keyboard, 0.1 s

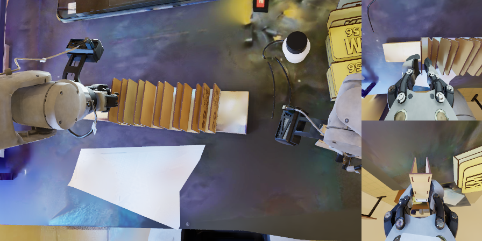R 124 788 57, 5 100 -7, 31 5 95, 36. L -369 764 164, 2 97 23, 99 1 -12, 11. Camera 859, -26 96 13, 97 26 0

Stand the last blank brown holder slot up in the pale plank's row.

R> a8 r19 w1 k3 e3 j4 x36 L> a1 r14 s5 l4
